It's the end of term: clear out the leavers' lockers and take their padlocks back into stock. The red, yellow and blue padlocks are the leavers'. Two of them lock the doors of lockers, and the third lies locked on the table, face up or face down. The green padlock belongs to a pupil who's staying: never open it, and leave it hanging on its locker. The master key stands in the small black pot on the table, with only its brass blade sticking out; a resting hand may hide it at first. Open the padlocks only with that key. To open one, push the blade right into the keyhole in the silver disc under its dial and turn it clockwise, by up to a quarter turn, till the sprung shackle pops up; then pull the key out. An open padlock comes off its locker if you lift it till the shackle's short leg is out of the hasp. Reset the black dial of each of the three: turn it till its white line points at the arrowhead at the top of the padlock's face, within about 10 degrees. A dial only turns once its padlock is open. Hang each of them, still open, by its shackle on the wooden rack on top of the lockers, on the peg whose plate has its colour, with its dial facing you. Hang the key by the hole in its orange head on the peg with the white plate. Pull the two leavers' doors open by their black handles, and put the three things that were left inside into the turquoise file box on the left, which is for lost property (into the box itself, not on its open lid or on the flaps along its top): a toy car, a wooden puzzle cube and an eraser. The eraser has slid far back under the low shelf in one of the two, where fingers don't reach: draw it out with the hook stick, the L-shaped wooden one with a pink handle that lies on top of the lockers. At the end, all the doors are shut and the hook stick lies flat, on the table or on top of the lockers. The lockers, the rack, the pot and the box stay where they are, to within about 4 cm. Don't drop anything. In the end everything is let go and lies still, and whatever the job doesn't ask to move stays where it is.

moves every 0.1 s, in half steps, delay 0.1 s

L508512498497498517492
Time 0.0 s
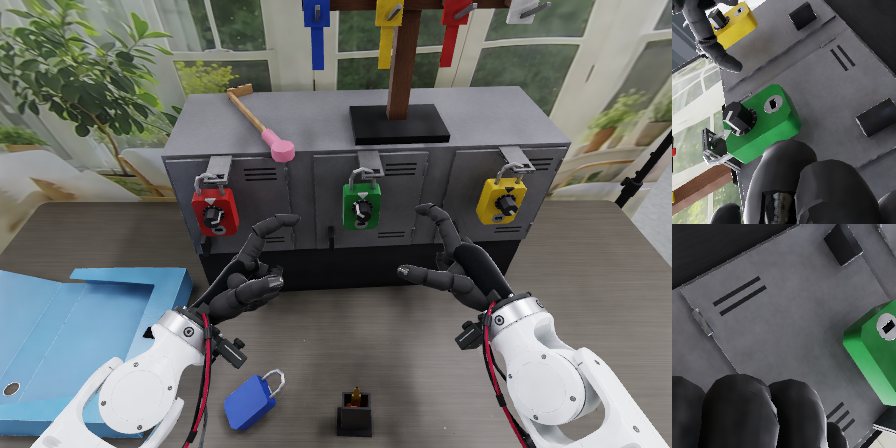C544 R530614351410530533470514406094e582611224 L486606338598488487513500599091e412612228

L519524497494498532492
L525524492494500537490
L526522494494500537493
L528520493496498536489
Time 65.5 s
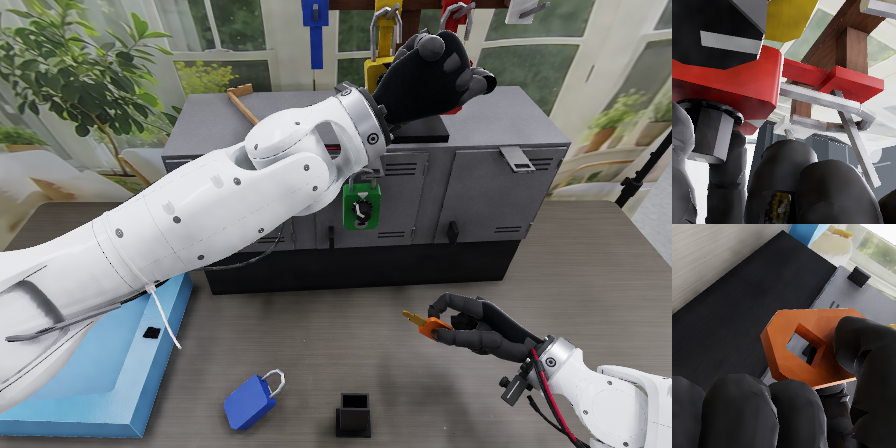C544 R537632333401509491507483402004e615571253 L537555373536544583571430506019e424575295

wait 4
L500502500500502500519
L500502500500502500519
L500502500498500501511
hold
hold
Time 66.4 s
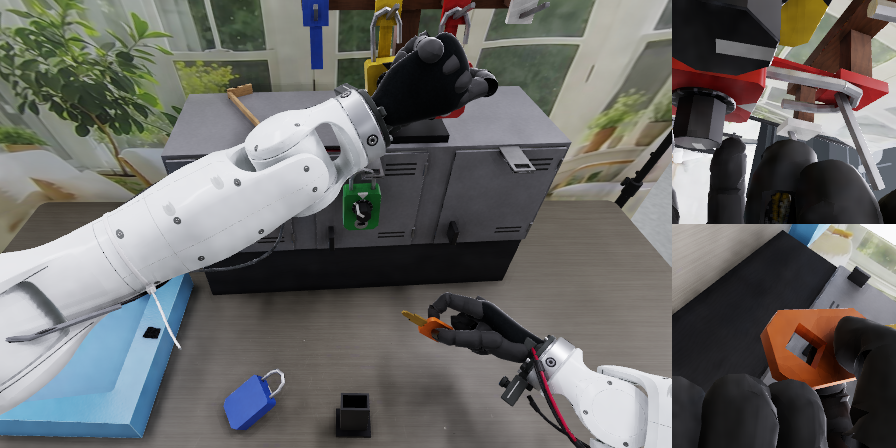C544 R537632333401509491507483402004e615571253 L537555373536544582571430506032e424575295

hold
hold
L498500501512490501500
L497500499521478503500
L501506493521474503500
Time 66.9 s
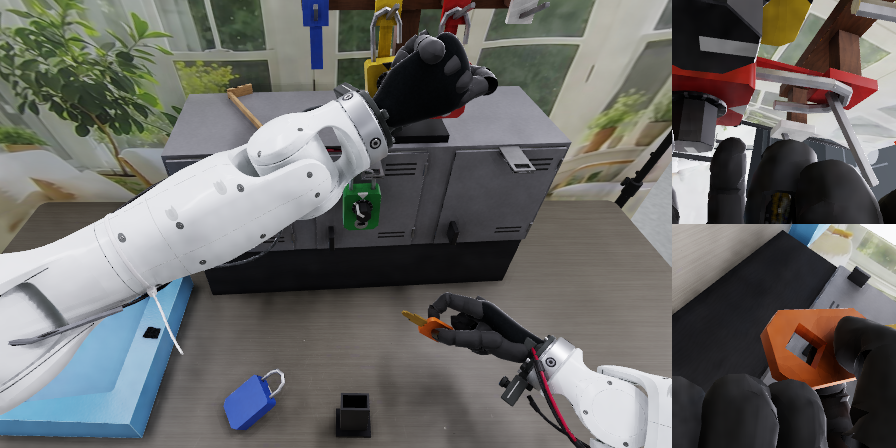C544 R537632333401509491507483402004e615571253 L537555374531539587571430506032e425576295

L504506491521476503500
L504506491521476503500
L504506494521474503500
L505506493521476503500
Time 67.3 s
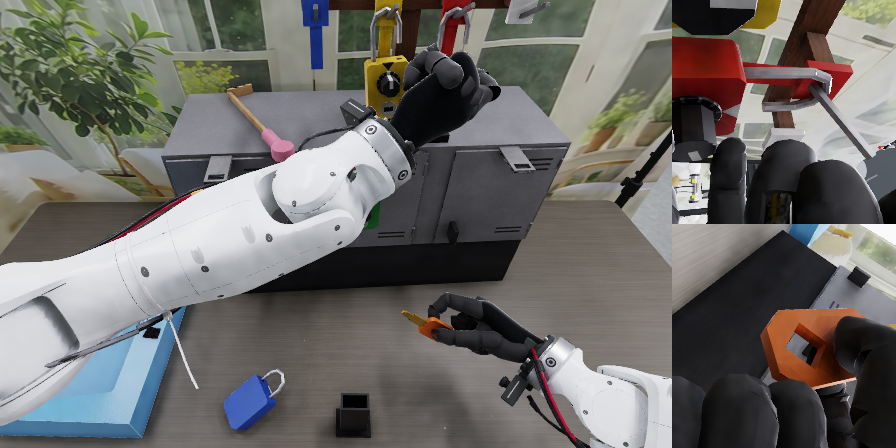C544 R537632333401509491507483402004e615571253 L536555373512524596571430509032e426577295

L504506494521476503500
L501508497513492538500
L504508498500506576500
L492482502502510584500
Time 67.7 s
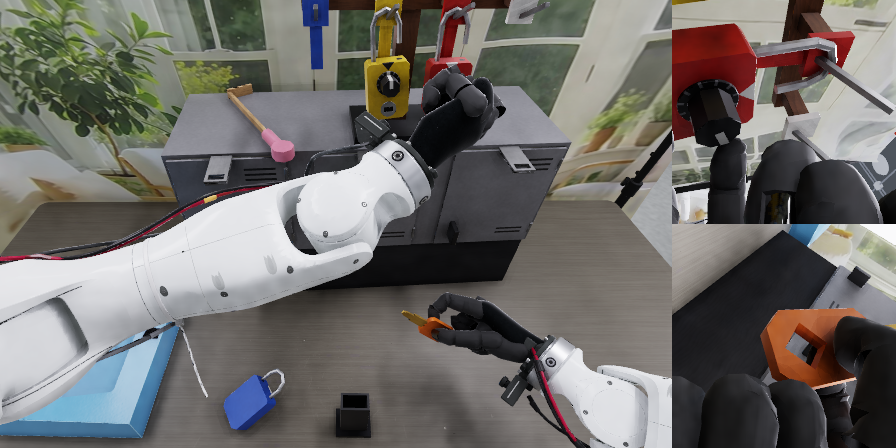C544 R537632333401509491507483402004e615571253 L537558372499515599584446509032e428574296

L498478496504514583500
L497482499503512586500
L496482502503510586500
L500482504502510584500
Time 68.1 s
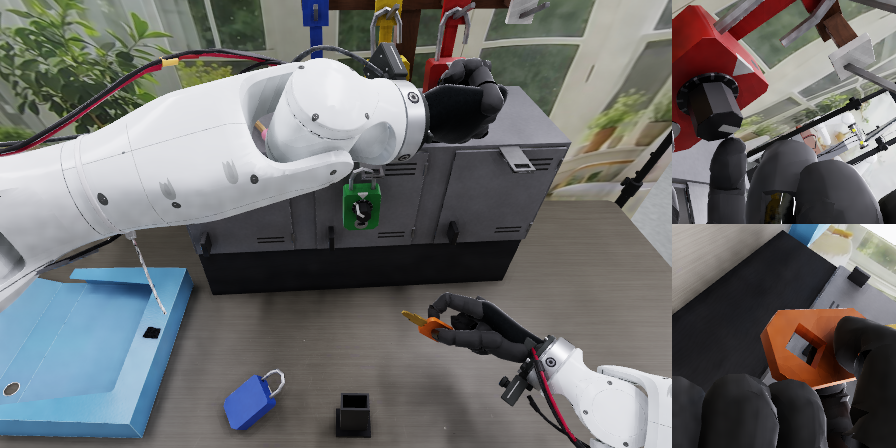C544 R537632333401509491507483402004e615571253 L537558371499514599600507500032e424551301

L501484506503510586500
L497482508503510586500
L495482512505510585500
L494484514506502551500
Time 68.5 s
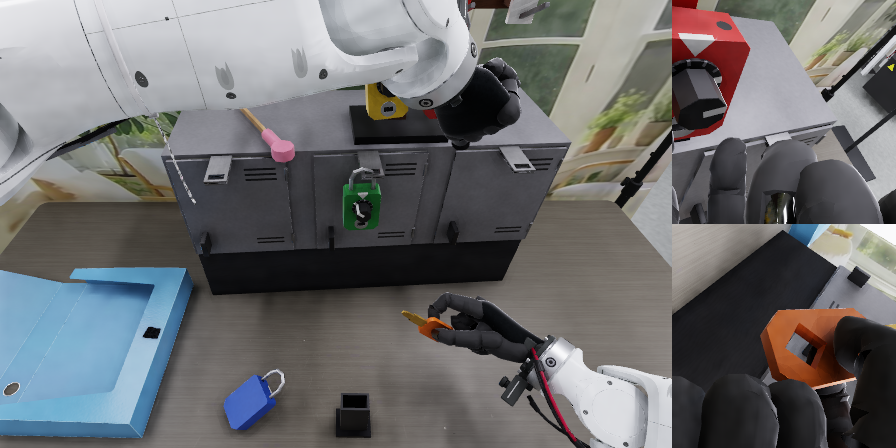C544 R537632333401509491507483402004e615571253 L537558370500515599576565490032e438526300

L496486513506498512500
L495496507
hold
hold
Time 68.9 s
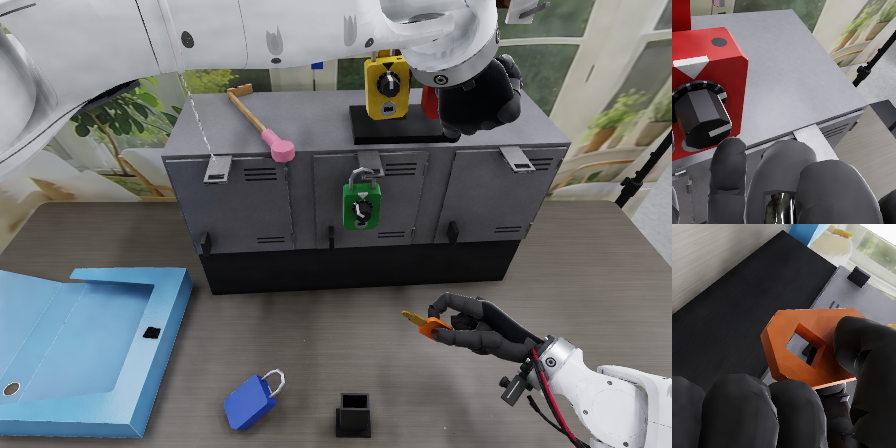C544 R537632333401509491507483402004e615571253 L537556372499513599566575491032e446519298

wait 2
L503502505500496500500
L504502512501492497500
L505500511501492497500
L505502511499492498500
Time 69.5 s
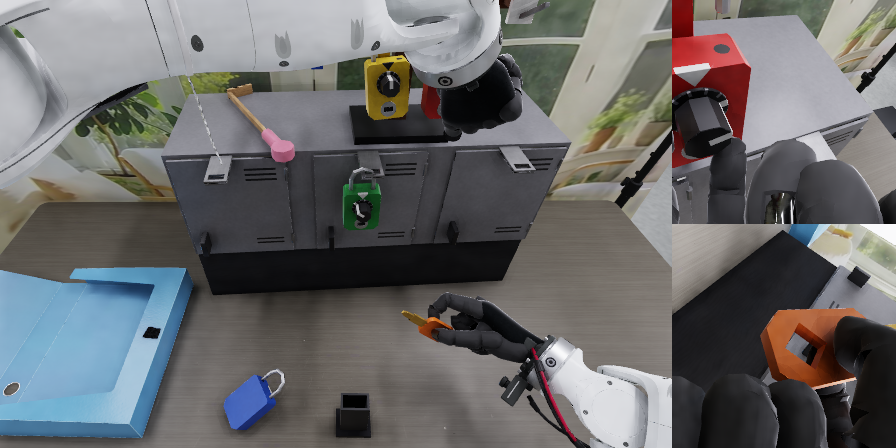C544 R537632333401509491507483402004e615571253 L537556373496512599567574494032e447519298

L508500512501492497500
L507500510501492497500
L504502503499496498467
L502500499499498498467
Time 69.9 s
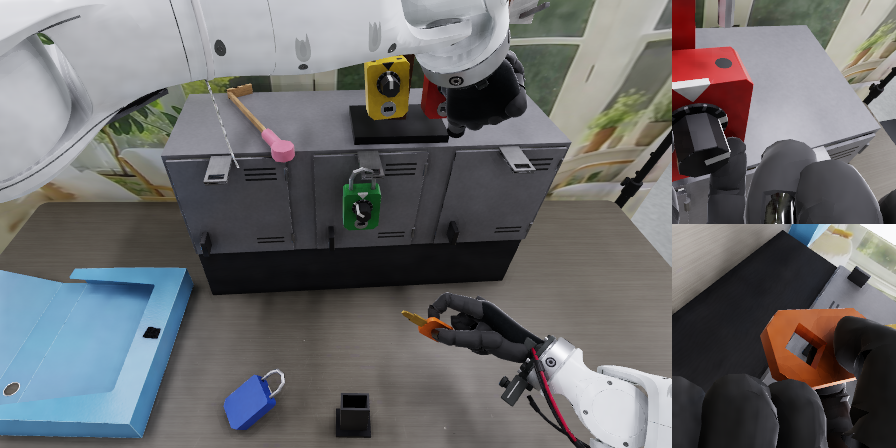C544 R537632333401509491507483402004e615571253 L538556375491511599568573498025e450520298

L500500500499498498486
L500498500500500500486
L500498500500500500486
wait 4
L500500500501498484490
L500500500502498468490
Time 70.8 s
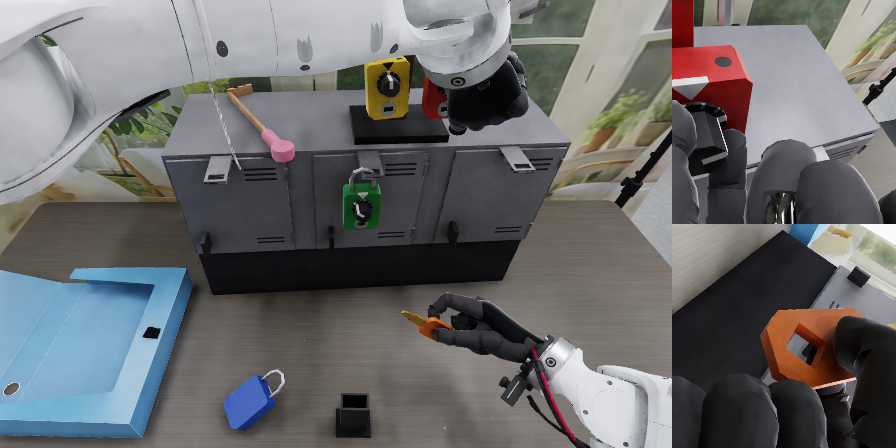C544 R537632333401509491507483402004e615571253 L539556375490511599570572499018e449521298

L497504499499498462490
L499504498499498462490
L499506498499498462490
L499506498501498462490
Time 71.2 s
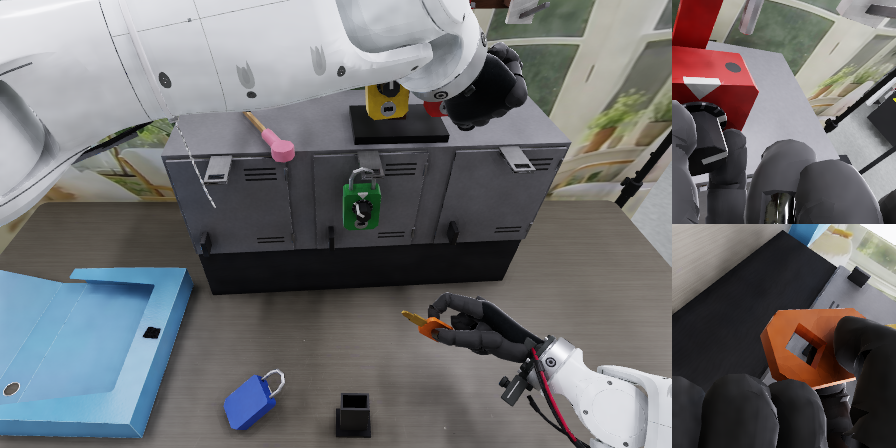C544 R537632333401509491507483402004e615571253 L539555376492513599586551500018e439530301

L497506499501496462490
L497506499499496462490
L499504498499498462490
L499504498499498462490
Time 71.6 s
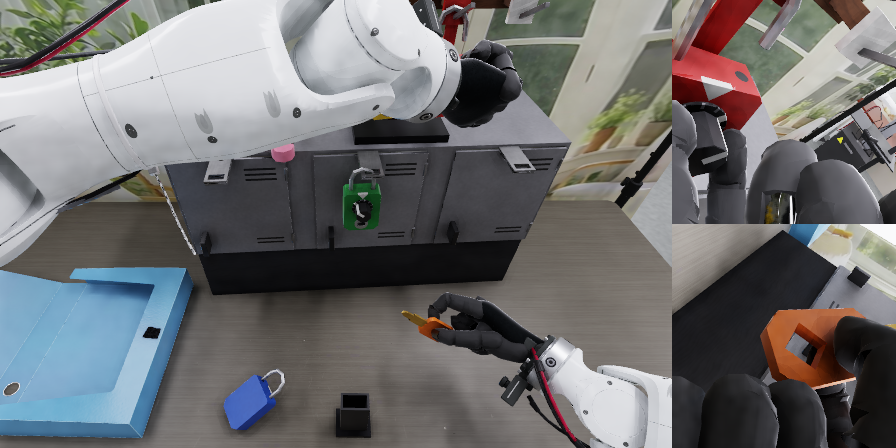C544 R537632333401509491507483402004e615571253 L538555376493514599597526503018e431542302

L497506499499496462490
L497506499501496462490
L497506499501498462490
L497506499499498462490
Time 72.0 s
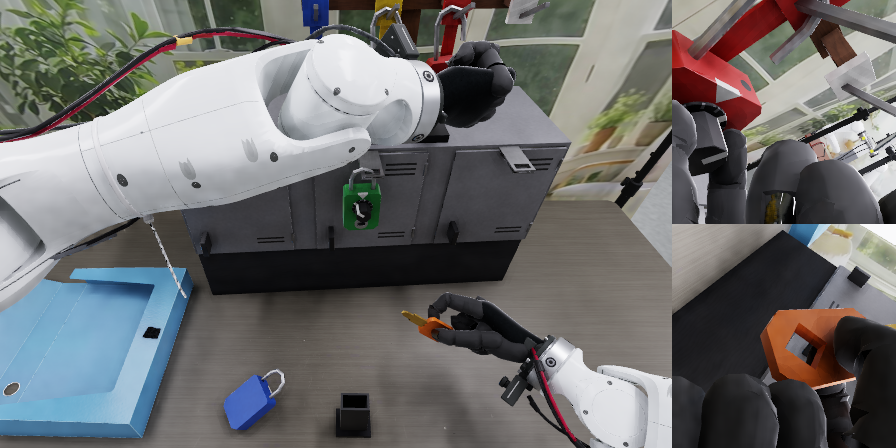C544 R537632333401509491507483402004e615571253 L538555376495515599600498505018e427553302

L497506499499496462490
L499506498501496462490
L499506498501498462490
L499506498499498462490
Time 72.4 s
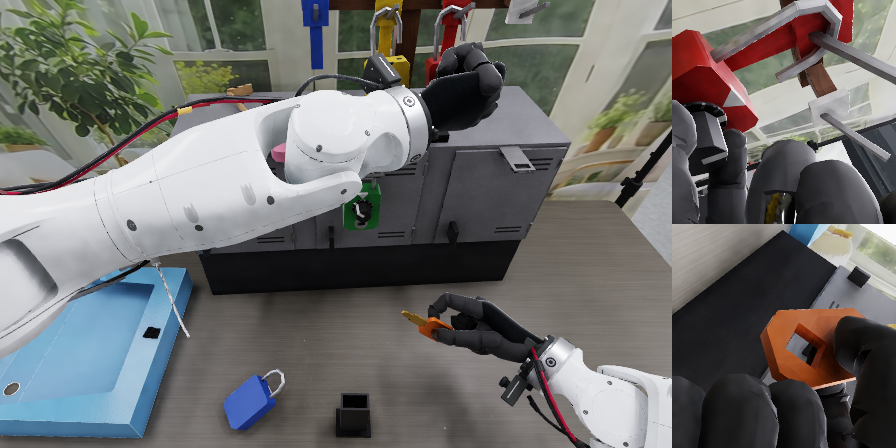C544 R537632333401509491507483402004e615571253 L538555376498515599595470507018e426564300

L500506500499496462490
L500506500499496462490
L502506499500498478490
L500506500
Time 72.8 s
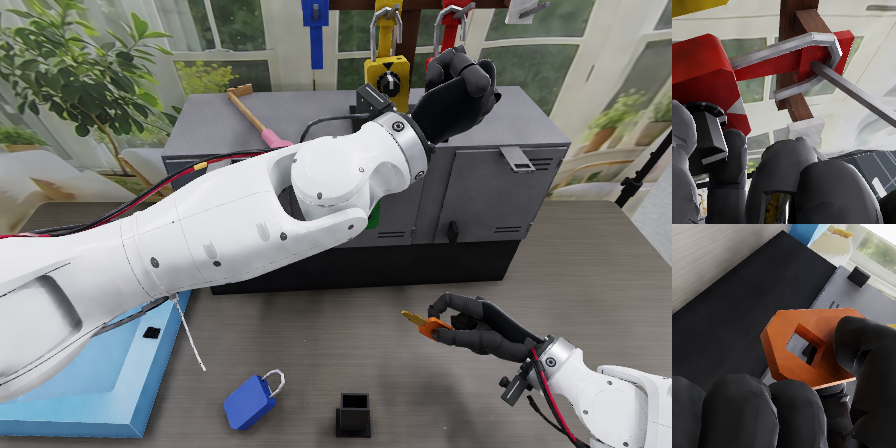C544 R537632333401509491507483402004e615571253 L538555376499515599584447509018e428572297

L500506500
L502506499
L502506499
L500506500
L500506500
L500506500
L500504500
L502504499
L502504499
L500504500
L500504500
L502504499499500503520
L502504499499500503520
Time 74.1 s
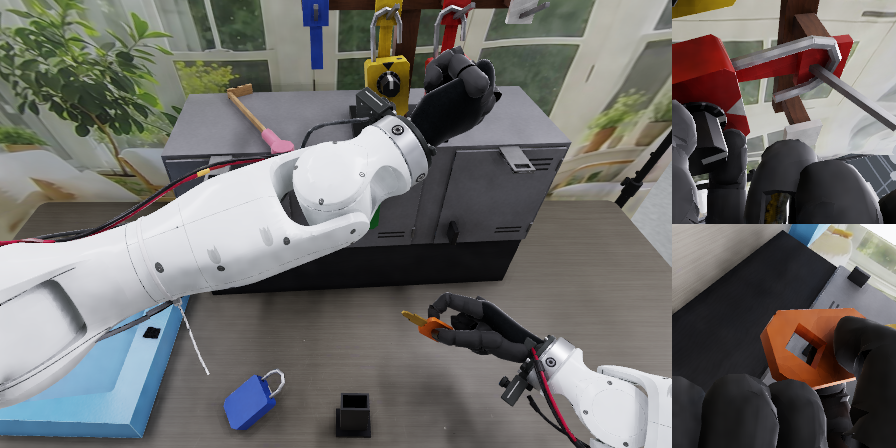C544 R537632333401509491507483402004e615571253 L538555376500515599583445509018e428574297

L500504500498500501512
L498494501
L498492501
L498494501
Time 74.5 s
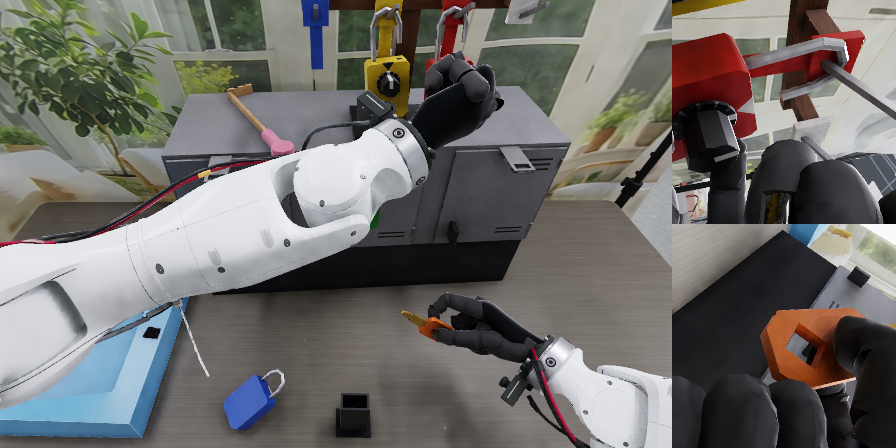C544 R537632333401509491507483402004e615571253 L538556375499516599584446509032e428574297

L500494500
L494502471
L491510442
L496516439
L485532454494496496505
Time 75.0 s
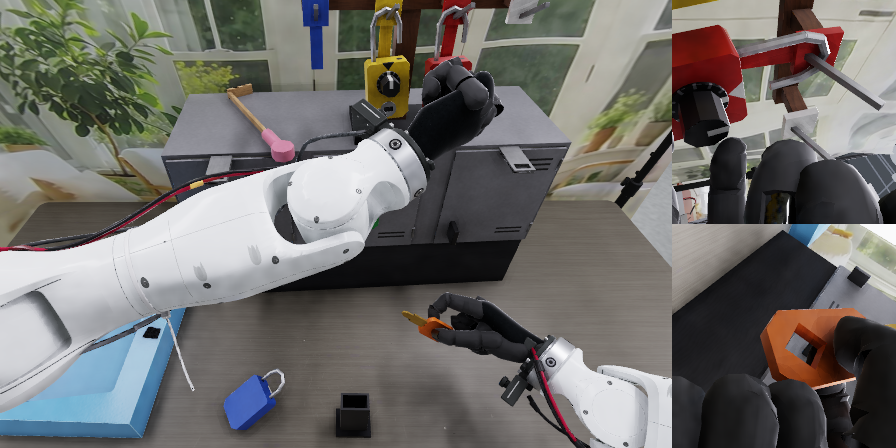C544 R537632333401509491507483402004e615571253 L536557369499516599583445510032e425575295

L468546463487490491505
L462558461484488490500
L480536474491494496500
L480536474491494496506
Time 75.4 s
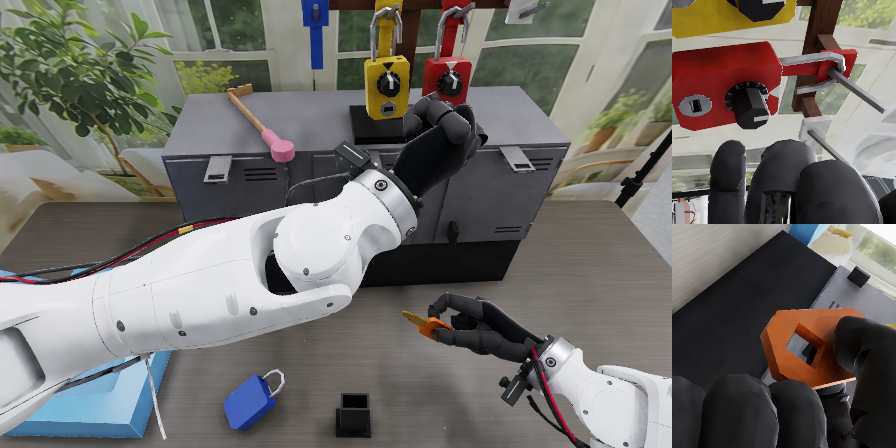C544 R537632333401509491507483402004e615571253 L530564362493524597579442520035e420581291

L466544472487488491505
L460556466483486488500
L479534477489492492500
L477534478490492494506
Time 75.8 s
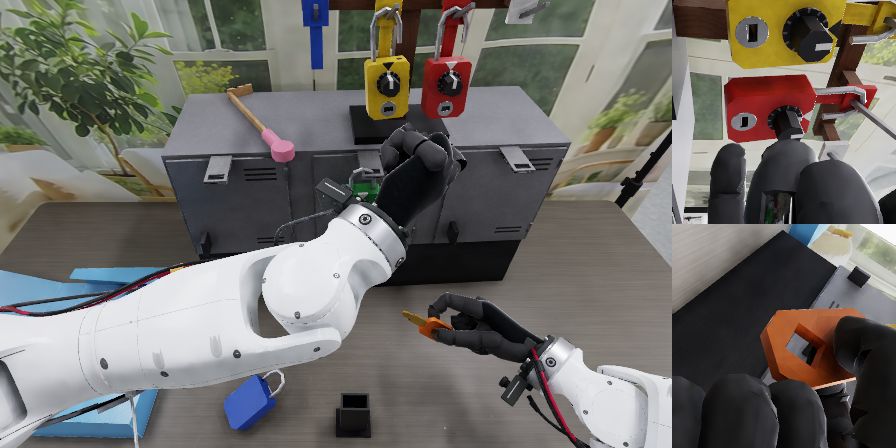C544 R537632333401509491507483402004e615571253 L524572358487533594573440532040e417586287

L464542473487488491506
L460554466483486488500
L479534477489492492500
L480536479489492492505
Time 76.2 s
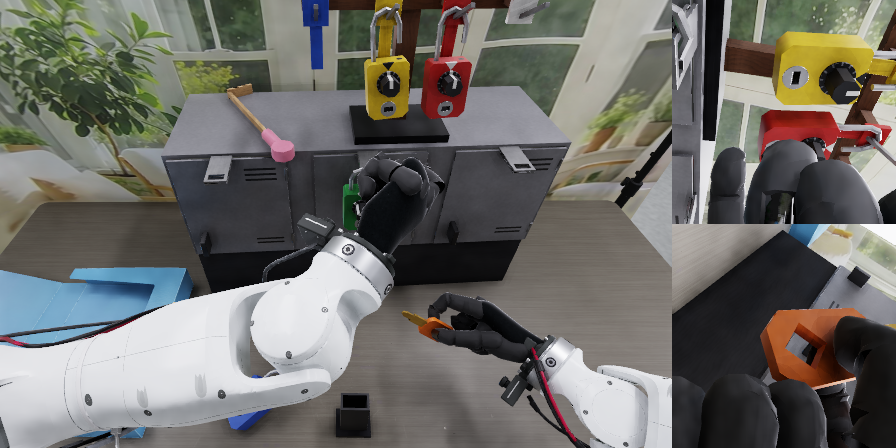C544 R537632333401509491507483402004e615571253 L517580353481542589566438543044e415591282

L467544474487488488505
L464554469485486488500
L465556466483486488505
L465558466483486488505
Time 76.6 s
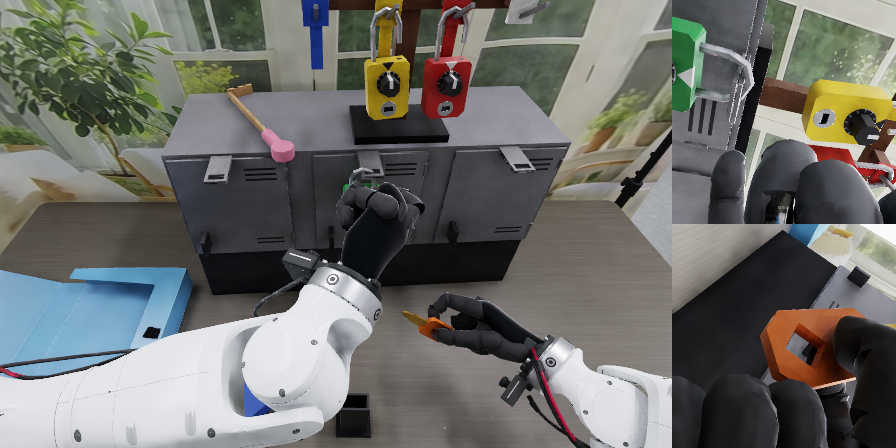C544 R537632333401509491507483402004e615571253 L510589349477552582556438555049e413595276

L467554470485486488500
L468554469485486488506e496530457
L468556467484486486505e497530454
L468552472484486486500
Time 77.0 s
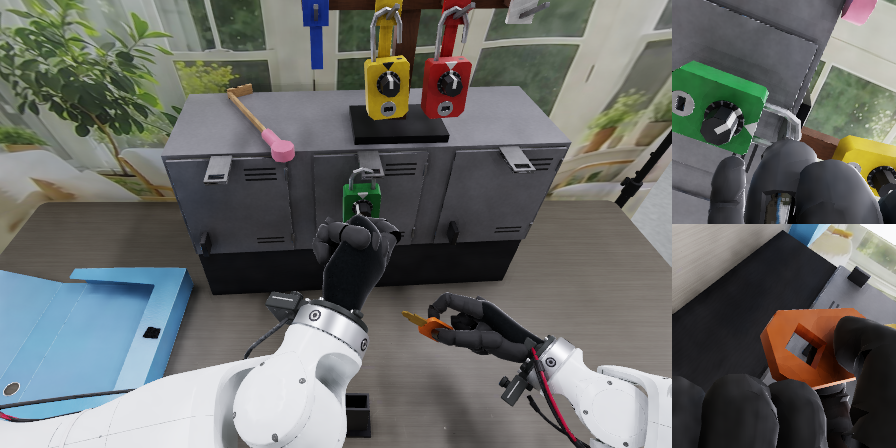C544 R537632333401509491507483402004e615571253 L503600343474563573544440567055e412600269

L468552472485484488505
L468554472484482486505
L473550473484486486500
L473550473486486485505
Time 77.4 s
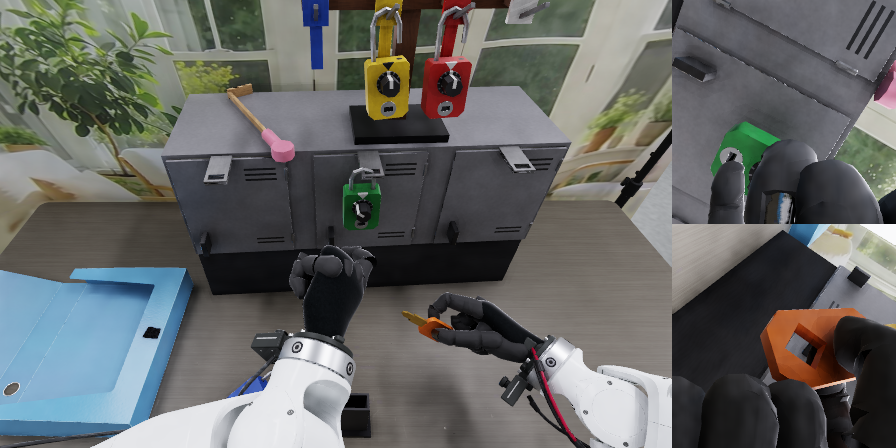C544 R537632333401509491507483402004e615571253 L496611338473573562529445578060e411605262

L469554471486482485505
L473550473486484489500
L475550472485486488506
L471554470485482483505
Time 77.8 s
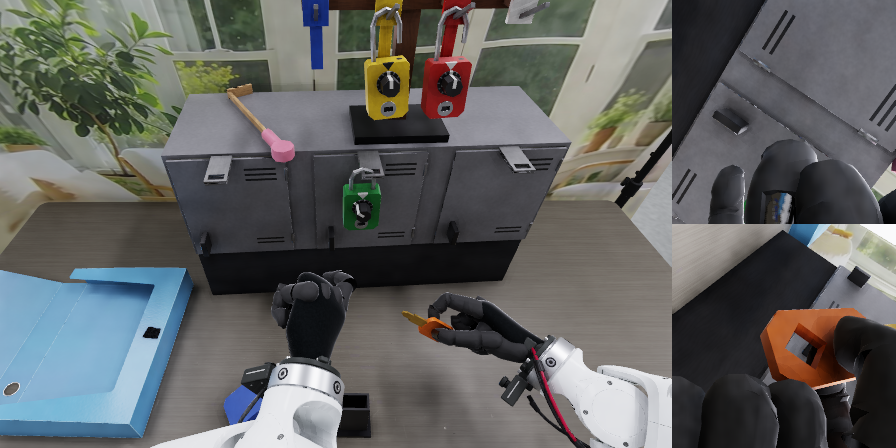C544 R537632333401509491507483402004e615571253 L490621332474582551515451586066e411607256

L476546474486484487500
L477544473485484488500
L472548467483482484500e507516452
L479540472487486488500e508516453
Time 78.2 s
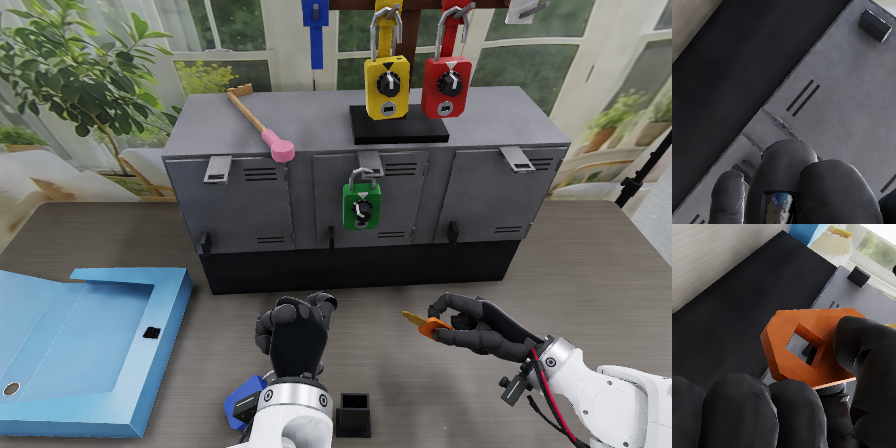C544 R537632333401509491507483402004e615571253 L484630327478589539499460591068e411609250

L478540471485484488500
L473546464482478482500
L482532473487484488500
L486530471486484489500e518514446
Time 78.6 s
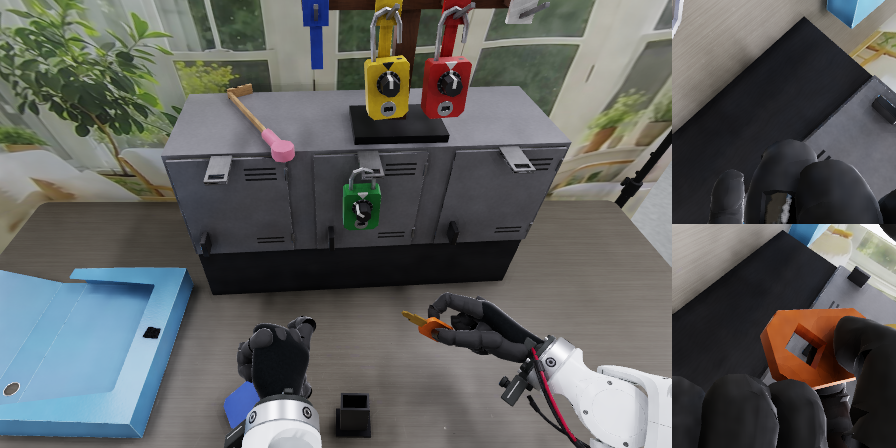C544 R537632333401509491507483402004e615571253 L479639321483595527484471594068e413612241

L479536463482478482500e523516430
L483530471487484488500
L485522474488486490500
L484524472487484488500
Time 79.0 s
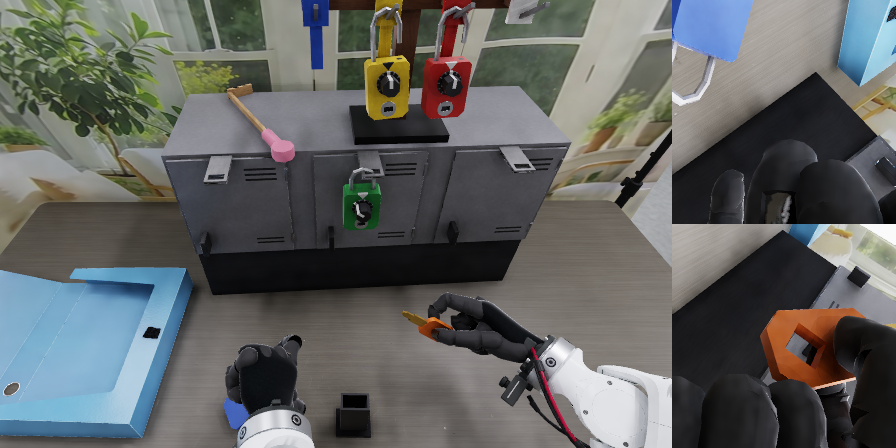C544 R537632333401509491507483402004e615571253 L476645315488598515470482594068e416614232

L486524471487484488500e526506440
L494514483492492493500e530506440
L491516482492492493500
L490514485492490493500
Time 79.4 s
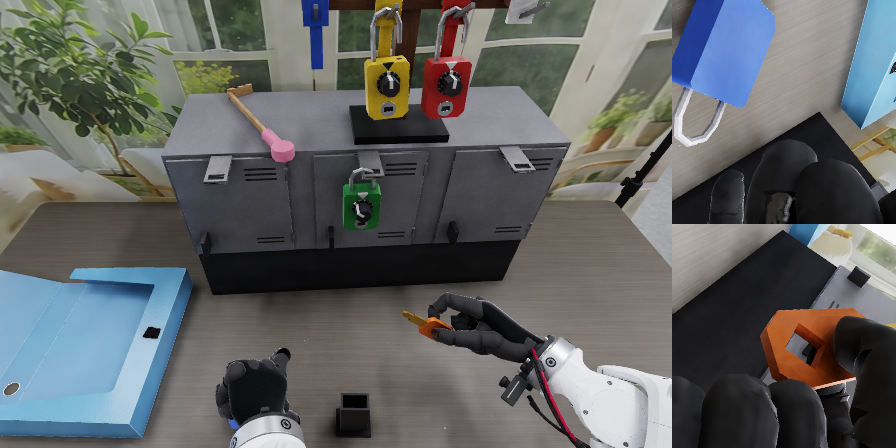C544 R537632333401509491507483402004e615571253 L473649311494599508462490592068e419615224

L492512484493492495500
L495508487495494496500e522500464
L496508488495494496500e527500460
L494510488495492494500
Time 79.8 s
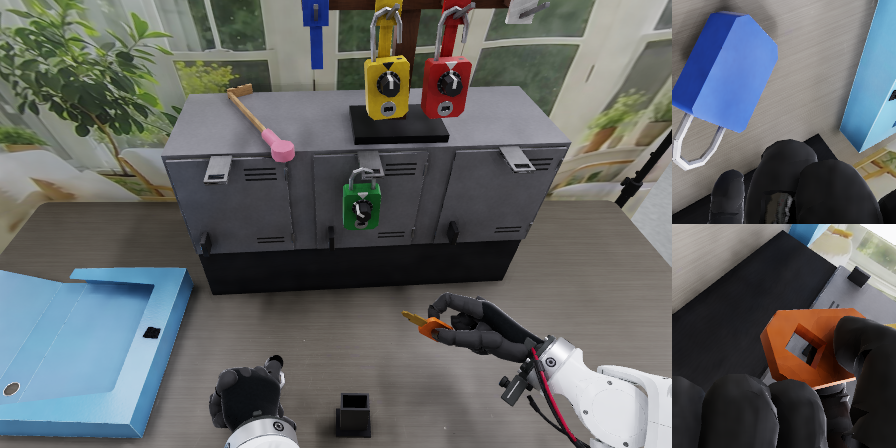C544 R537632333401509491507483402004e615571253 L472651308497600504457495590068e421615220

L492510488495494494500
L495508491495494496500
L497504495e513500482
Le514500484
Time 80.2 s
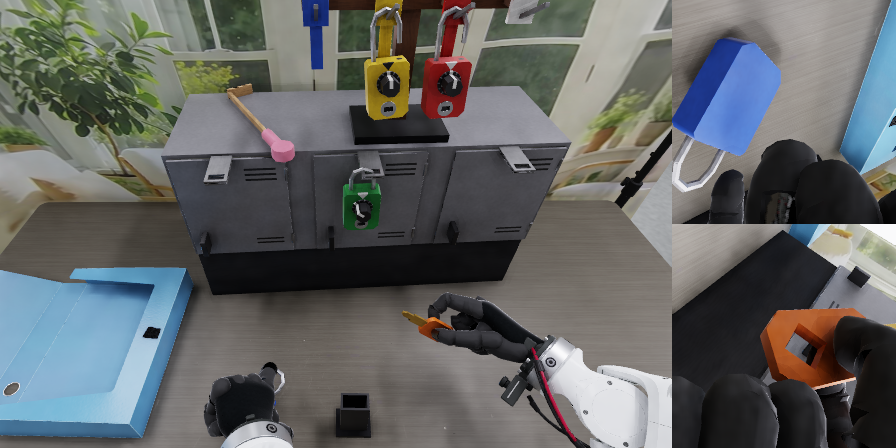C544 R537632333401509491507483402004e615571253 L471653307500600500453500588068e423614216

hold
hold
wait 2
L486512507509500487500
L470522515517498471500
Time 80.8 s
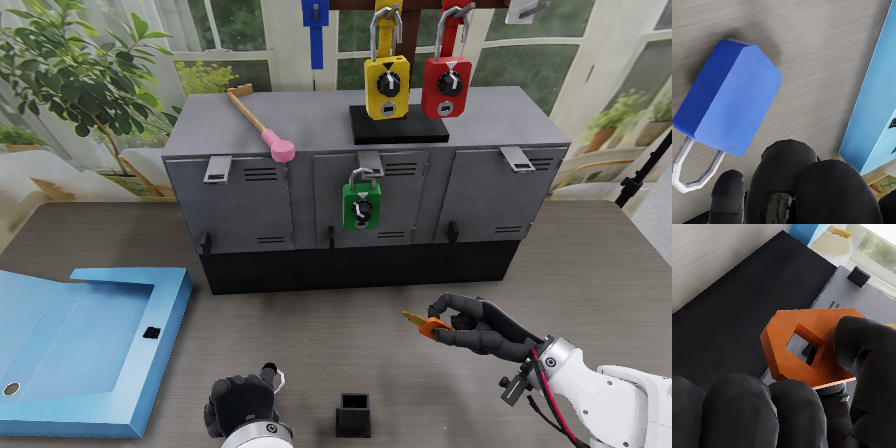C544 R537632333401509491507483402004e615571253 L471653307503600501453500588068e423614214

L454526516518496469500
L455524518519498470500e447468471
L456526520519498470500e474472453
L451534514518496469500
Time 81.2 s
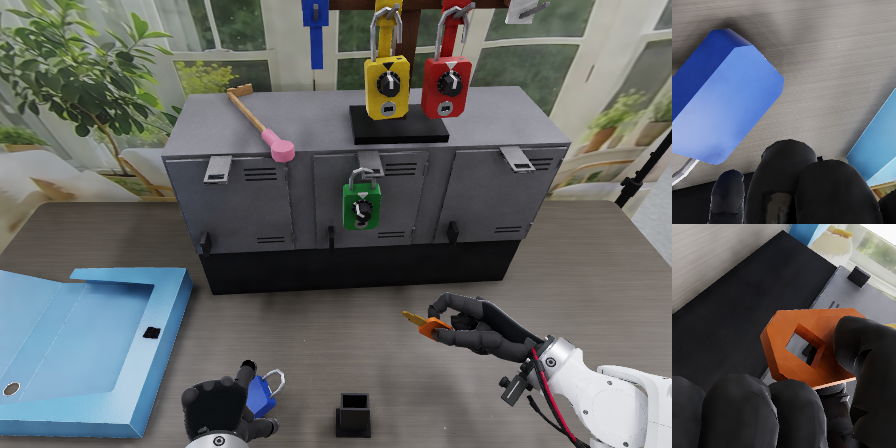C544 R537632333401509491507483402004e615571253 L465658311527595515452500588068e411609212

L456538515514496475500
L470544515512496480500e538500456
L494546514506496490500e556516474
L506554508
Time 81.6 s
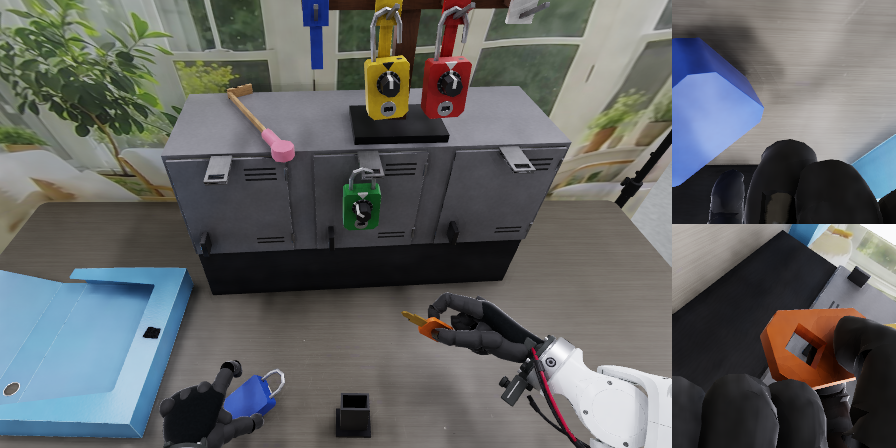C544 R537632333401509491507483402004e615571253 L459665315543587525451499587068e412606204

L510528506500500500482
L506508504500500500482
L503500501499500498494
hold
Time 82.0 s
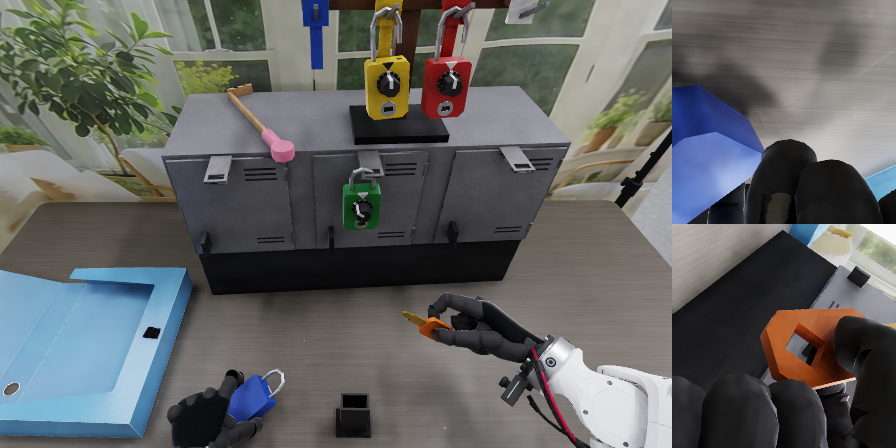C544 R537632333401509491507483402004e615571253 L460670315543587525450500587054e417608204

hold
hold
L500500500500500500478
L500500500500500500478
L500500500500500500479
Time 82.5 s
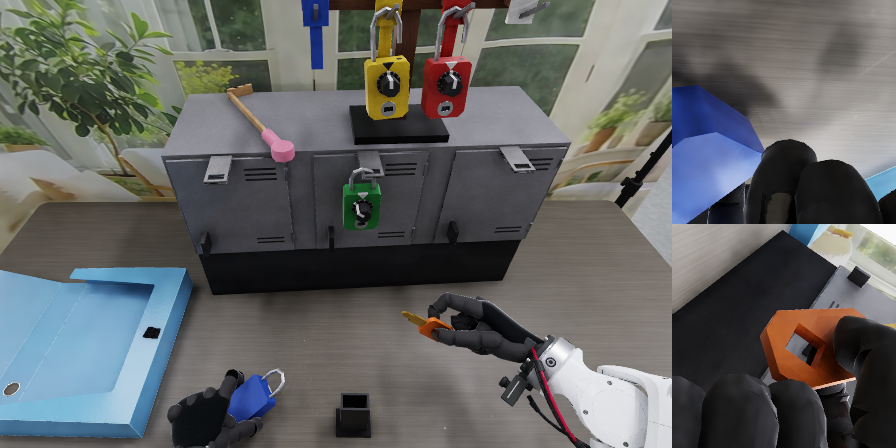C544 R537632333401509491507483402004e615571253 L460670315543587525450500587054e417608204

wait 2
L500474500
L500446500
L502426504
L504426503e501490479
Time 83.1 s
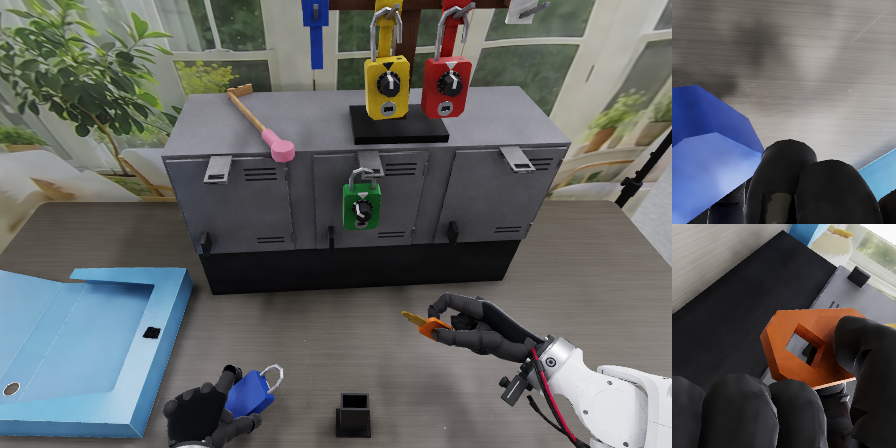C544 R537632333401509491507483402004e615571253 L460664315543587524450501586054e415607204

L503454501e512496480
L496482502
L496496502
L498494501
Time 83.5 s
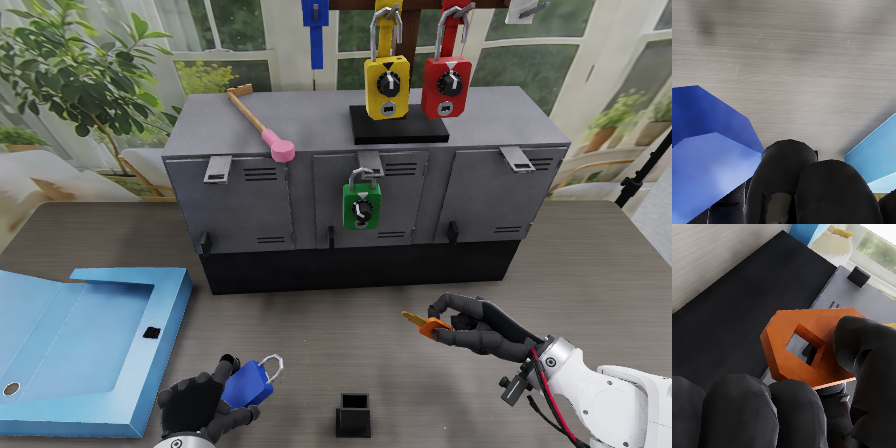C544 R537632333401509491507483402004e615571253 L460657315544587524450501587054e415606201

L499494503
L497496504
L496498502
L498498501
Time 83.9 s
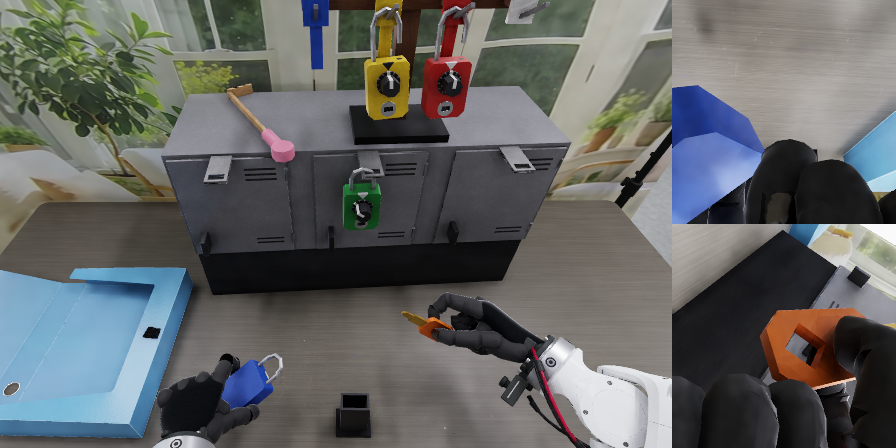C544 R537632333401509491507483402004e615571253 L460657315543587525450500587054e415606201

hold
hold
R476482501 L511488504506510499490
R453462501498500501500 L522476507513520498490
R449452501 L520478508513522500490
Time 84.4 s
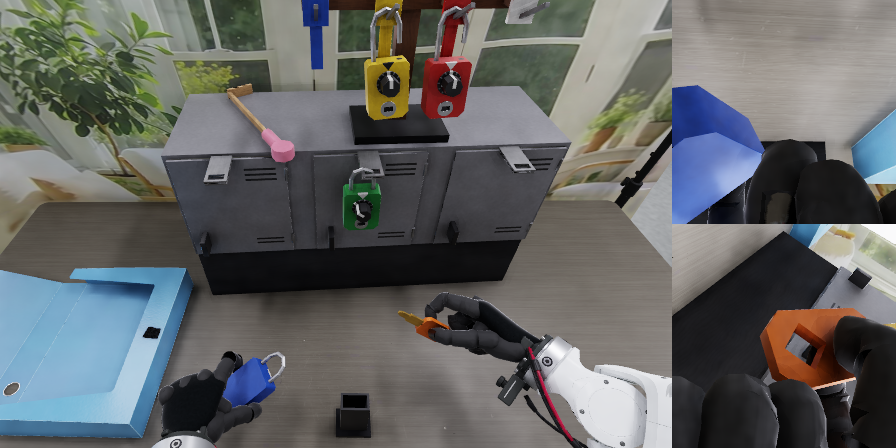C544 R535630333401509492507482402004e615571253 L462655316545585526454497589054e414606201

R471472501 L522474509515524499490
R492490502 L528470511520530499490
L530466511521532498490
L530468514520532499490
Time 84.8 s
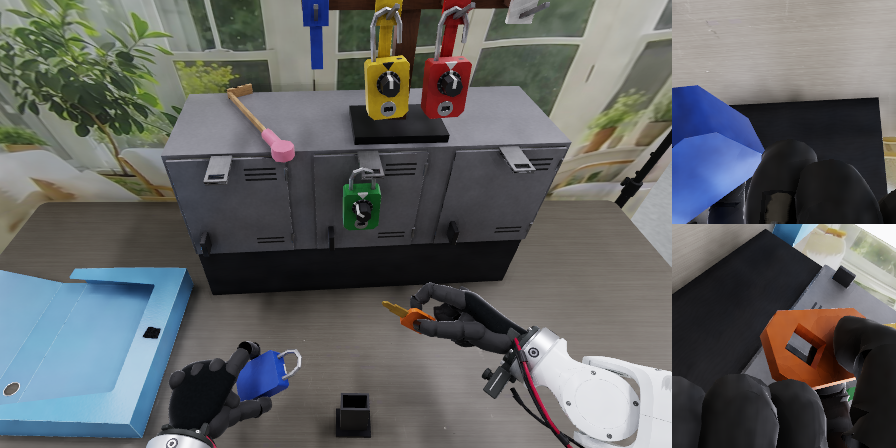C544 R530626333401508491507482402004e615570253 L468649318552581527473486595054e409604203

L530466514520532499490
L528464515522532500490
L528466515522532500490
L529468517520530499490
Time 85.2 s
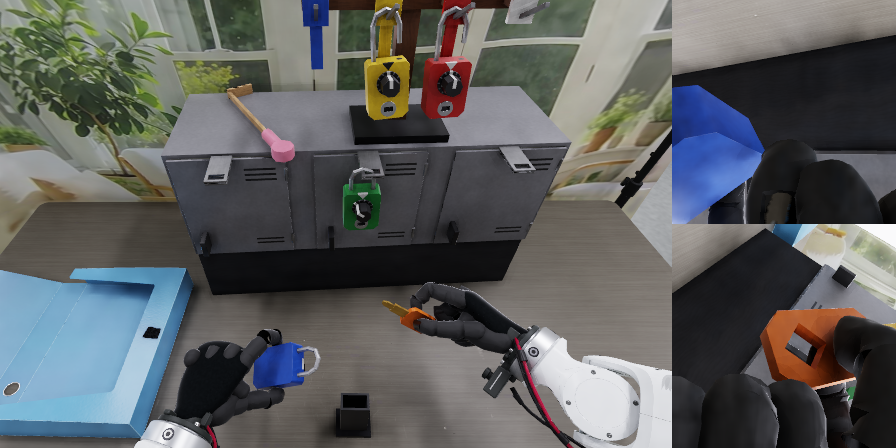C544 R530626333401508491507482402004e615570253 L475641320559577526496471596054e403603208

L531468516520532499490
L532466515521532498490
L531466516521532498490
L532466515521532498490
